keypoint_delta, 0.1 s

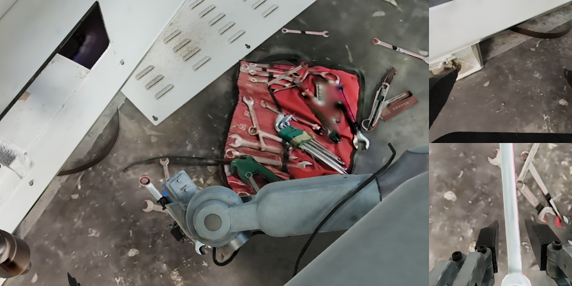R -67 1083 331, -23 94 25, 76 1 66, 29. L -304 954 175, -40 57 72, 87 -2 49, 101. Camera 1202, 0 90 43, 100 0 0

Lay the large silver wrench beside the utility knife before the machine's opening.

R474520488523501521479500483
